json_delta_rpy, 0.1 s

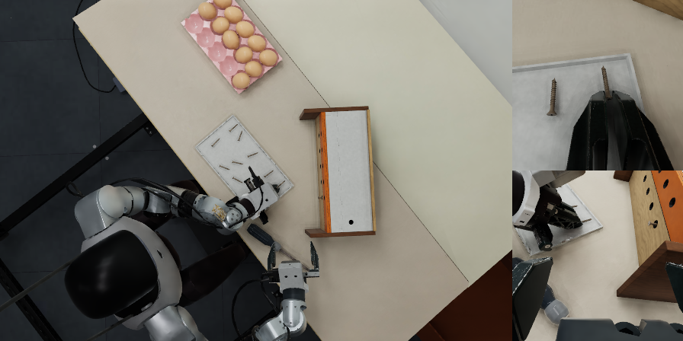R 282 -163 113, 50 71 -49, 85 -50 16, 82. L 328 -31 14, 79 -1 -61, -2 -100 -1, 6. Camera 288 -3 1221, 2 3 -100, 83 -56 0

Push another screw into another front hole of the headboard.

{"left": {"position": {"x": 0.7, "y": -0.1, "z": 1.1}, "grip": 0.00}}
